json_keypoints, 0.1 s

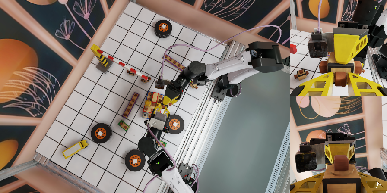R 266 -3 250, 17 98 9, -17 12 -98, 34. L 267 25 256, 10 -99 -13, -98 -12 15, 13. Camera 302 123 924, 8 -16 -98, -89 -46 0
{"right": {"points": [244.9, -120.7, 239.7, 270.1, -6.2, 276.8, 261.1, 0.2, 223.9]}, "left": {"points": [254.0, 143.1, 271.3, 250.6, 22.8, 257.9, 282.6, 26.9, 253.1]}}

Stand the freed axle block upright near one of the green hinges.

{"right": {"points": [244.0, -121.3, 239.6, 270.3, -7.5, 283.2, 259.1, 0.4, 217.3]}, "left": {"points": [253.8, 143.5, 271.4, 256.1, 24.0, 257.0, 275.7, 26.4, 254.1]}}
